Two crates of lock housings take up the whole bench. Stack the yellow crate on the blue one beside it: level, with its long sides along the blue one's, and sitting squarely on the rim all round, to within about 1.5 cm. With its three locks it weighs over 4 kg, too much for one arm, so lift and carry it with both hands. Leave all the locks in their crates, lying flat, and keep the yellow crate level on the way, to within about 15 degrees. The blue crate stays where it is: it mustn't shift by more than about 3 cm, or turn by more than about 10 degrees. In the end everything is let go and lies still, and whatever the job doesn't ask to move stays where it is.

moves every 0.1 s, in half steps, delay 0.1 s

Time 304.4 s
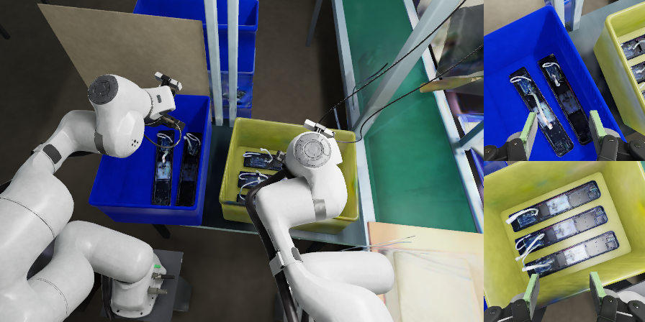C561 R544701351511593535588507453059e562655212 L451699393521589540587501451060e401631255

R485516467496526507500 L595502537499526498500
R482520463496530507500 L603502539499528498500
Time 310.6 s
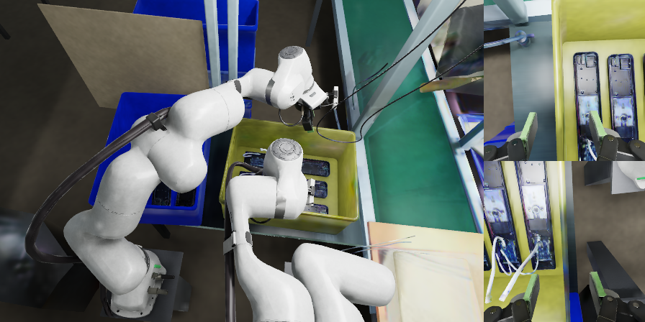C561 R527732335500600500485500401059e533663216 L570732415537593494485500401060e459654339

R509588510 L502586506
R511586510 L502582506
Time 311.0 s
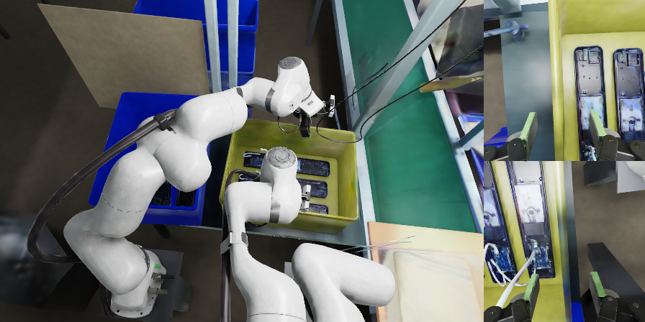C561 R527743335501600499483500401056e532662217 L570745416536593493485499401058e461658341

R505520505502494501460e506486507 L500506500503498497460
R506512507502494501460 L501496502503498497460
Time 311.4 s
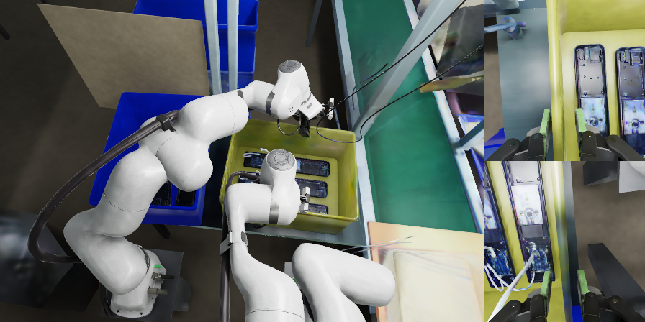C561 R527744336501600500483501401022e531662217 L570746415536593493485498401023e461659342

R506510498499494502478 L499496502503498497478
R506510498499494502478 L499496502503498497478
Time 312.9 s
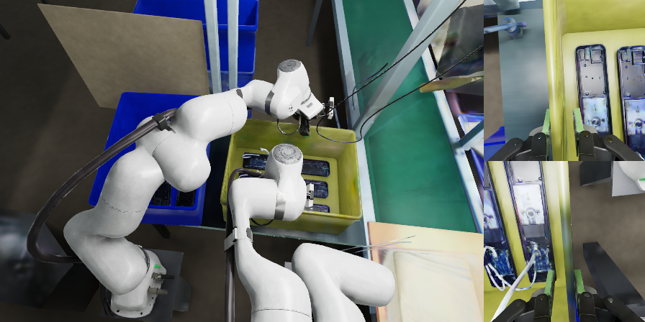C561 R528738334499600497486496401022e533660217 L569743415536593494486499401023e460656341

R497434513507500496490 L508402506
R497434511507500496490 L508404506
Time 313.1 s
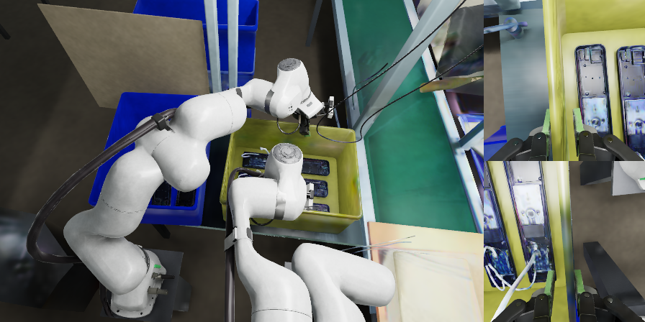C561 R528738335499600497486497401022e533660217 L569742415536593494486499401023e460656340

R495440512508500498490 L507412504
R492456508506500498490 L505432503
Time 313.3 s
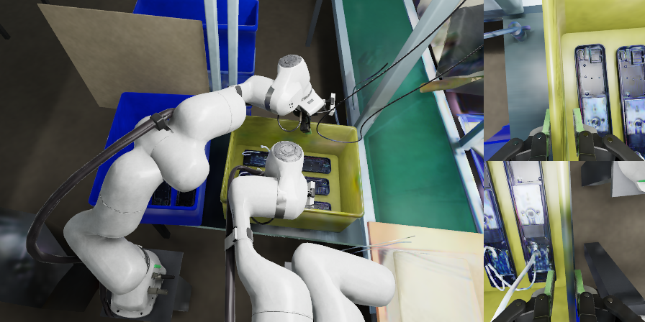C561 R529732335500600499486499401022e532662217 L570734416537593496485501401023e459654340

R491474504 L504460499
R492490502 L505482497
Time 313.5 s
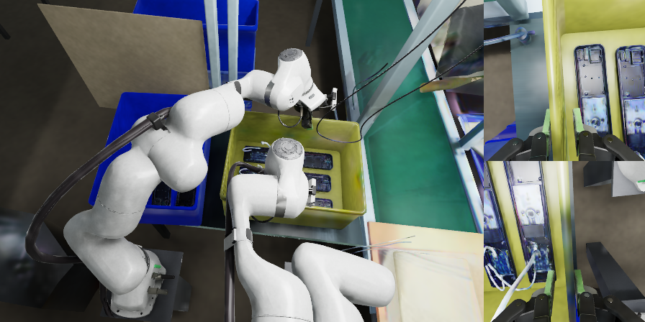C561 R528730336500600500486500401022e532662216 L569731416537593496485502401023e459653339

R496502501 L507498496
R498506501 L508504498
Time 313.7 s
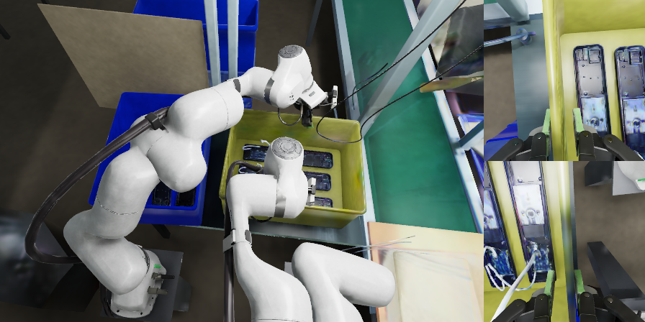C561 R528729336500600500486500401022e532663216 L569730416537593495485501401023e458653339

R499506502 L508504498
R499506502 L508504498
R499506502 L508504498
R499506502 L508504498
R499506502 L508504498
R499506502 L508502498
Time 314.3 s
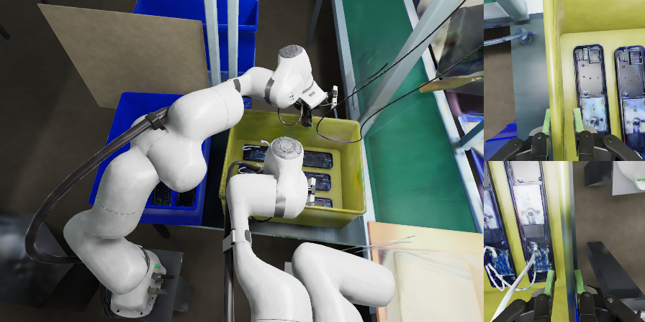C561 R528730336500600500486500401022e532663216 L569731416536593495485501401023e458653339

R499504502 L508500498
R499504504 L508498500
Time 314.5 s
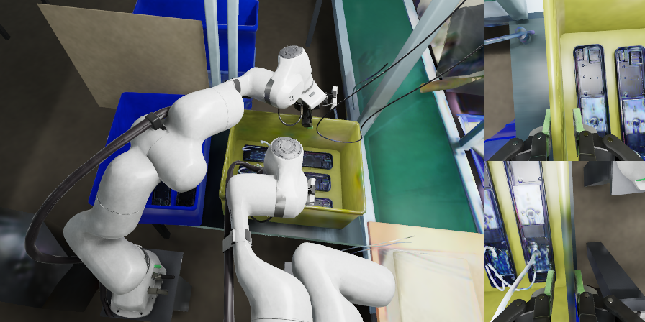C561 R528730335500600499486499401022e532662216 L569731416536593495486500401023e459653339

R499502504 L508496500
R499502504 L508494500
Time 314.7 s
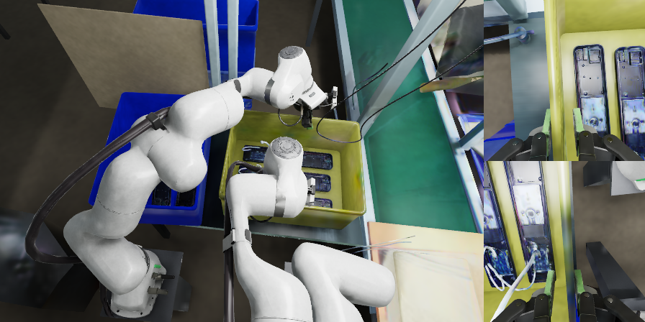C561 R528730336500600499486499401022e532662216 L569731416536593495486500401023e459653339

L506496500
L506498500
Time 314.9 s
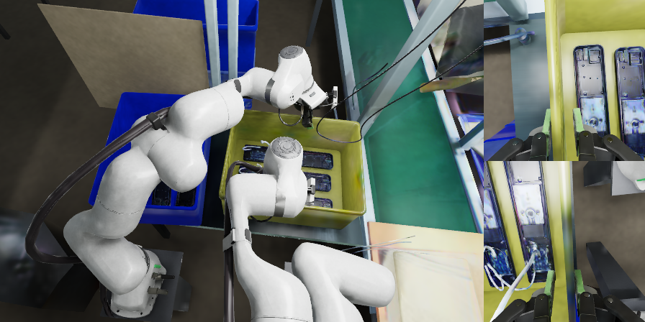C561 R528730336500600500486500401022e532662217 L570731416537593495486500401023e459653339

L504500499
hold
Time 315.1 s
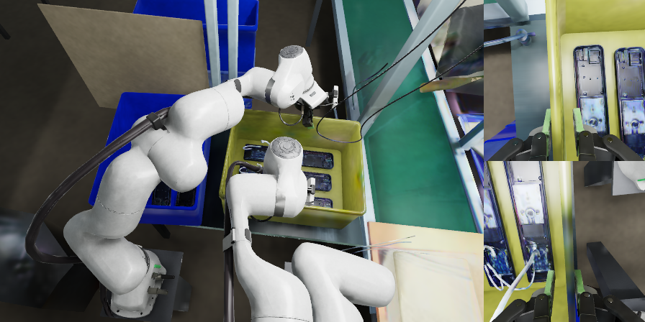C561 R528730336500600500486500401022e532662217 L570730416537593495486500401023e459654339

hold
hold
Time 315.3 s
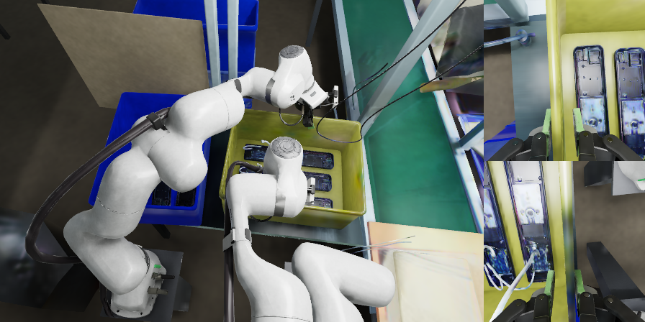C561 R528730336500600499486500401022e532662217 L570731416537593495486500401023e459654339

hold
R518486481502484501490 L471492501500486500490
R535474462501470502490 L443482503500470500490
R539472459501468502490 L436482502500470500490
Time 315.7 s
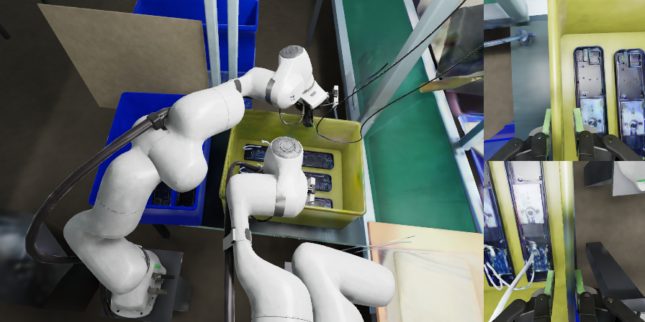C561 R530729335500600500492500400022e534662216 L569730416538593496493499400023e458652339

R553470459501460502490 L413476508502460501490
R565470464501452502490 L399474516502454501490
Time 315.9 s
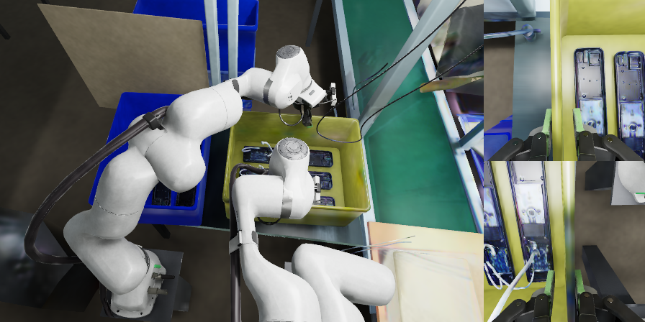C561 R534728333500600500501500400022e537662214 L566729417538593499501498400023e456649337

R579474479500444500490 L387478526502446501490
R589476493500442500490e513500494 L380480532504442501490
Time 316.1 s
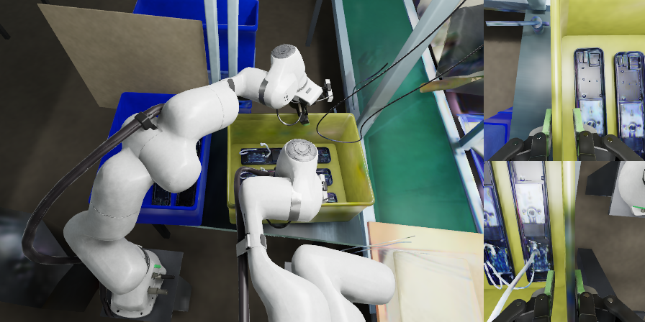C561 R538726332500600500511500401022e539662213 L562728419538593502511498401023e454647336

R591482507500442500490e501480512 L380484532504442501490
R592484521500442500490 L382486531505444503490
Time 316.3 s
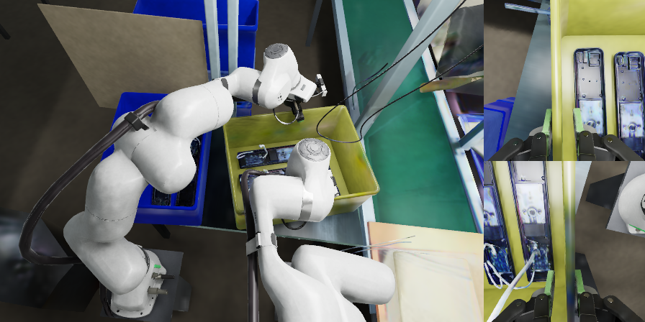C561 R545725333500600500525500403022e540661213 L556727422537593507525497403023e452643334

R569488519498456501490 L404488521505458503490
R569490527498458499490 L405486515505458503490
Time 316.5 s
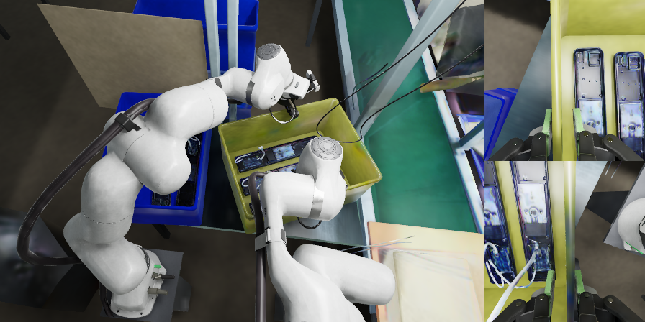C561 R551724335500600501537501407022e540659215 L550726425536593511537496407023e450641332

R572490531496456499490 L402486512507456504490
R559490526496464499490 L414486504507464504490
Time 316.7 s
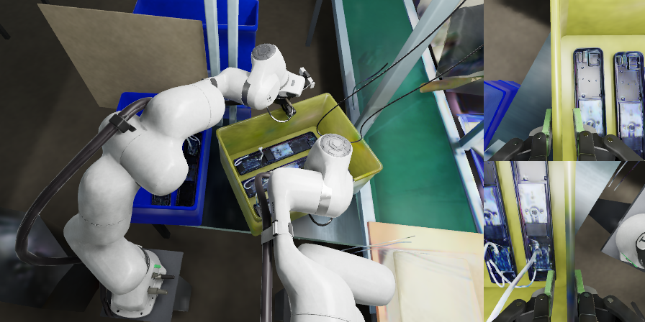C561 R556724337499600501546501411022e540656217 L547726426535593514546496411023e448639331

R563488529496458499490 L405482494507458504490
R566484530495454497490 L396480484505454505490
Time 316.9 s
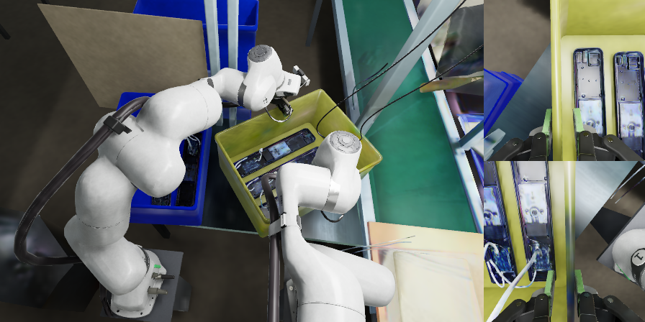C561 R560724339499600501554502416022e541652220 L543726427533593517554496416023e447638329

R570480531495448497490 L384478467505448505490
R568476530495444497490 L376476452507446502490
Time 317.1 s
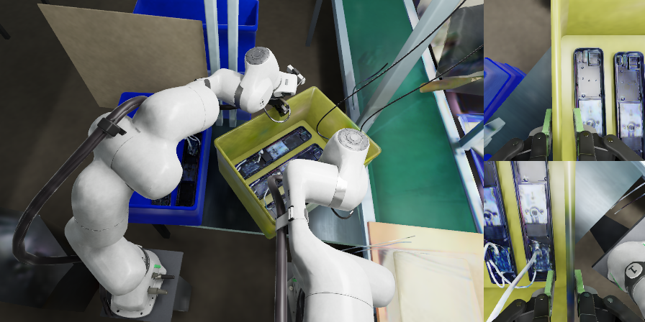C561 R566724341499600501563502423022e542648223 L538726427530593520564497423023e445635326

R547478523495456497490 L393476454507458502490
R532478518495460497490 L393476446507462502490
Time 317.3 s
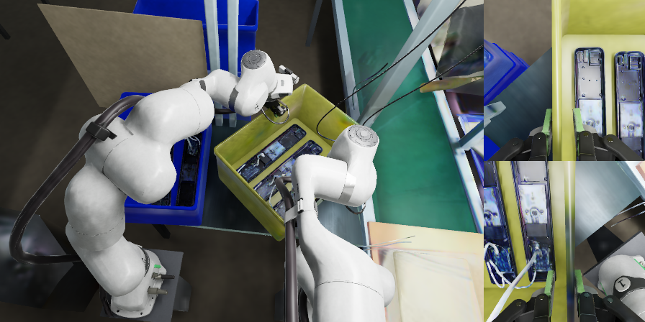C561 R570723343498600501573502431022e544645225 L532726424526593524573497432023e443632323

R521478517495460495490 L390476438507464502490
R517478516497462495490 L394476437506466500490
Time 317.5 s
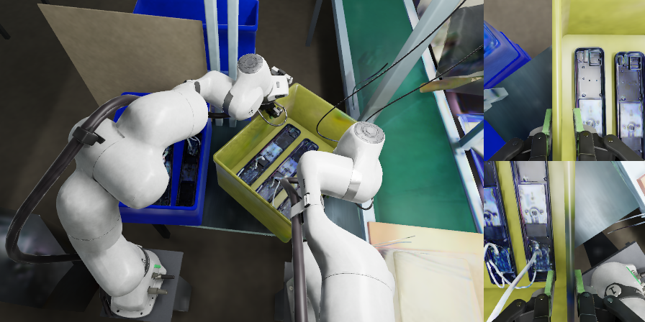C561 R572723344498600501578502437022e545642227 L527725422523594526579498439023e440630319

R509476518497462495490e510478522 L391476432508468500490
R497476519497464495490e513480519 L386474431508470500490
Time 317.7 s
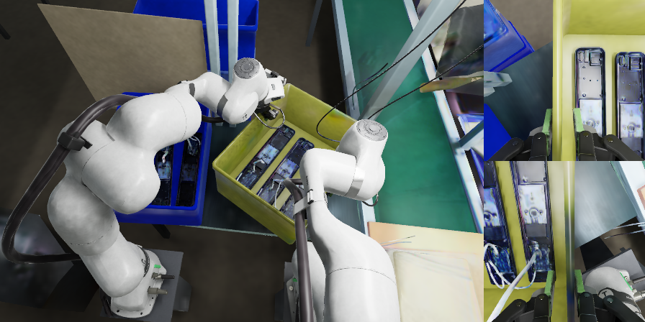C561 R574723345498600500583502445022e546641229 L522725418520594528585498447023e436627316

R489474521498464494490 L382472428508470500490
R488476518498472494490 L404474441508480500490
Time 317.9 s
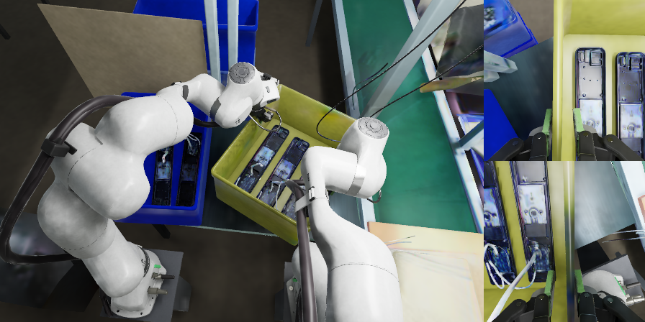C561 R574722346498600500588501453022e547640230 L514724414516594530590498457023e431625311

R480472518498472494490 L404472441508482500490
R475468517498472494490 L401468439508482500490
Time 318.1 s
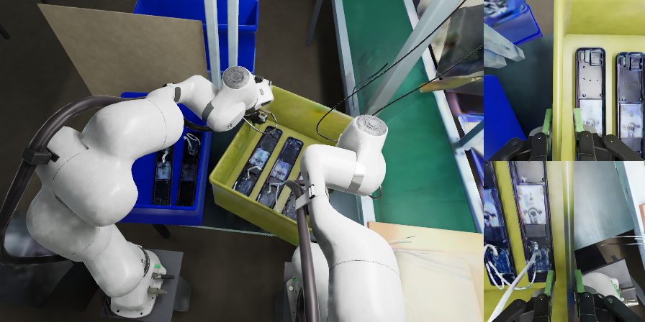C561 R573722347498600500590501457022e548639231 L511723412515594531592498461023e428624308

R470464518498470494490 L396464434508480500490
R471466516499474496490 L406466442508486500490
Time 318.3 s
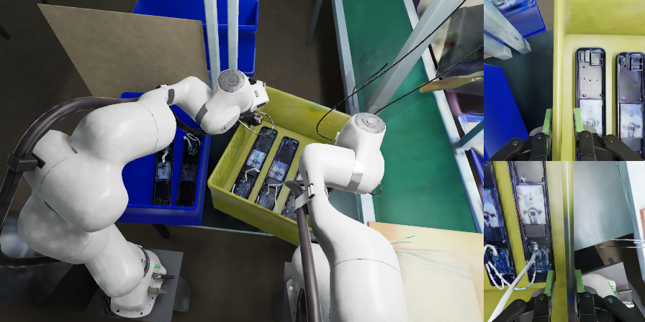C561 R572720348499600500593501464022e549638231 L505722408512594532595498468023e423622304

R467456515499474496490 L405456438506486500490
R464446514497474497490 L406448434506486500490
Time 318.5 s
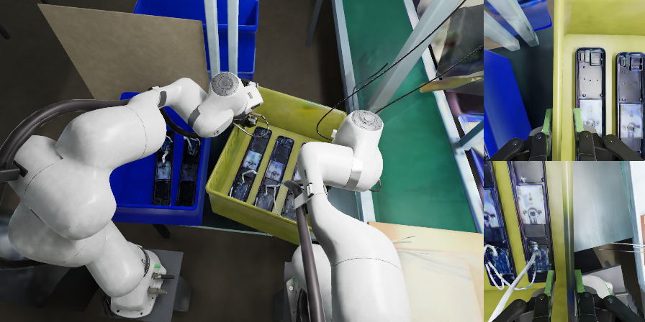C561 R570719349499600500595501467022e550638231 L501721406511594533596498472023e420621302

R462436512497472497490 L402440429506484500490
R467442509497478497490 L420446439508488500490
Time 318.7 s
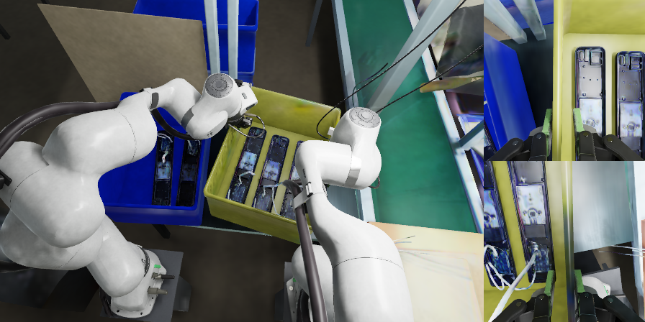C561 R569717350499600501596501473022e551637232 L496719403510594532597498478023e415621297

R467418507497476497490 L417420429509486502490
R466394505497472497490 L415396421509484502490
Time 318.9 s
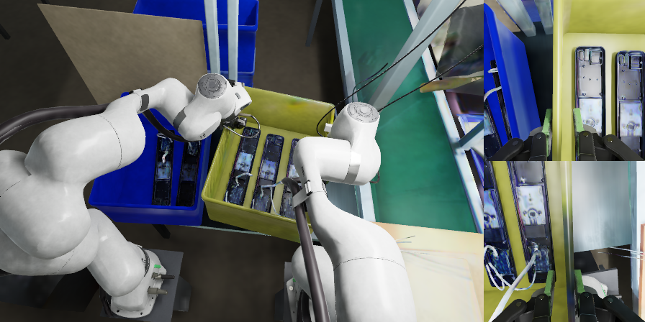C561 R567713351499600501597501478022e552637232 L491715400508594533598498483023e411621293

R463366501497472497490 L414368417509484502490
R467388500497478497490 L431390435511490501490
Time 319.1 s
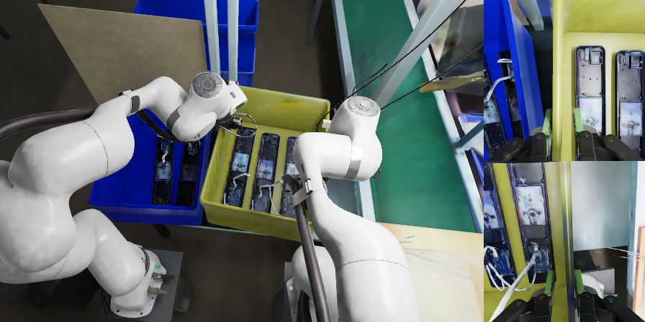C561 R565707351499600500599501484022e553637232 L487708395505595532599498489023e406621287

R463378501497480497490 L432380439513492501490
R451382501497482497490 L427386451511496501490
